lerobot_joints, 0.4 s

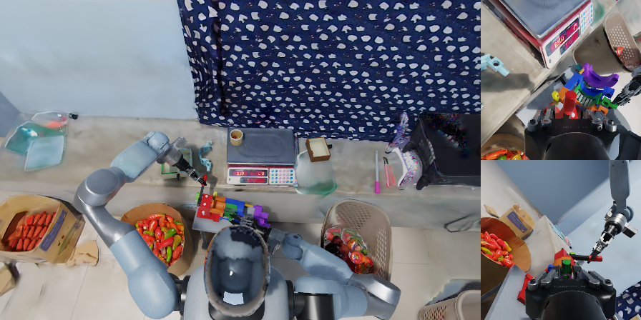R joints -48 38 -27 110 -20 19 6, 356 50 107, 41 91 -8, 59 -20 78, 25. L joints -54 -49 110 -71 -89 41 59, 508 184 150, -15 -55 -82, -67 -55 50, 39. Camera -88 -12 1334, 52 2 -85, 4 -100 0
{"right_j1.pos": -48.4, "right_j2.pos": 38.2, "right_j3.pos": -27.2, "right_j4.pos": 109.9, "right_j5.pos": -19.6, "right_j6.pos": 18.8, "right_j7.pos": 6.1, "right_grip.pos": 24, "left_j1.pos": -54.0, "left_j2.pos": -49.4, "left_j3.pos": 109.8, "left_j4.pos": -71.4, "left_j5.pos": -88.8, "left_j6.pos": 40.6, "left_j7.pos": 58.9, "left_grip.pos": 38}

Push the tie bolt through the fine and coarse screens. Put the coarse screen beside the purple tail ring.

{"right_j1.pos": -50.8, "right_j2.pos": 32.4, "right_j3.pos": -26.4, "right_j4.pos": 111.2, "right_j5.pos": -19.1, "right_j6.pos": 22.0, "right_j7.pos": 9.3, "right_grip.pos": 26, "left_j1.pos": -57.1, "left_j2.pos": -48.9, "left_j3.pos": 111.1, "left_j4.pos": -69.5, "left_j5.pos": -85.8, "left_j6.pos": 41.3, "left_j7.pos": 64.4, "left_grip.pos": 38}
